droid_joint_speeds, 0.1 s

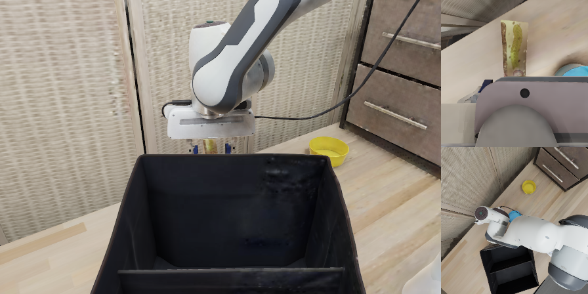R joints 9 18 8 -129 -5 146 92, 512 170 130, -1 0 -100, -44 -90 0, 66. Camera -70 511 566, 72 -45 -52, -53 -85 0

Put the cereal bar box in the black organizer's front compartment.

[0.04, 0.16, -0.06, -0.01, -0.07, 0.19, 0.06, 0.23]
